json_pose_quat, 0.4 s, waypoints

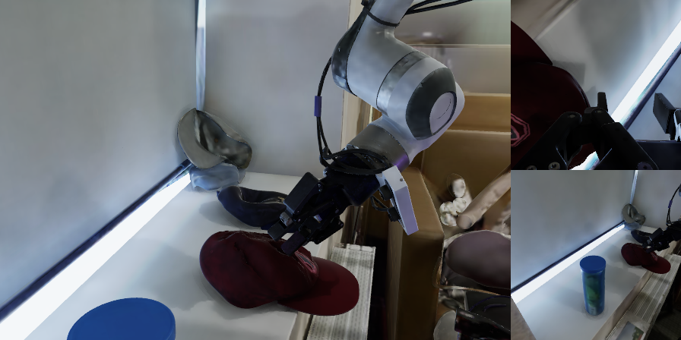R 475 -45 128, 60 52 -61, 20 64 74, 48. Camera 313 509 420, 33 -89 -30, -94 -35 0
{"arm": {"position": [0.475, -0.045, 0.128], "rotation": [0.253, 0.219, 0.870, 0.362], "gripper": 0.048}}

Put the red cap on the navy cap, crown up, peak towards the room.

{"arm": {"position": [0.379, -0.049, 0.053], "rotation": [0.352, 0.376, 0.760, 0.396]}}
